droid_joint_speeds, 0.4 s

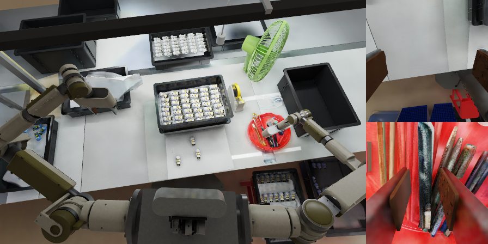R joints -26 29 -81 81 61 -2, 471 -501 39, 8 3 -100, 40 -91 0, 27. L joints -27 36 -107 -111 105 -56, 418 379 456, 2 0 -100, 0 -100 0, 84. Camera 40 7 1273, 38 3 -93, 3 -100 -2

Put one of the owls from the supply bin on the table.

[0.05, -0.03, -0.04, 0.02, 0.05, 0.00, 0.67, 0.00, 0.00, 0.00, 0.00, 0.00, 0.00, 0.00]
